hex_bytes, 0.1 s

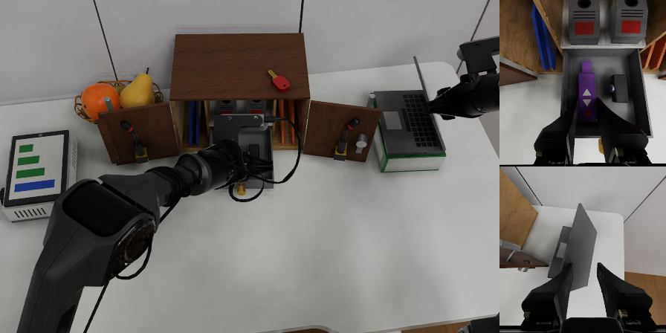R 361 716 627, -15 82 56, 97 0 26, 40. L -41 833 567, -1 84 54, 100 1 1, 28. Camera 869, 0 83 56, 100 0 0

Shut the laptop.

7CC78D8748008008009A2800800800800800800FFF
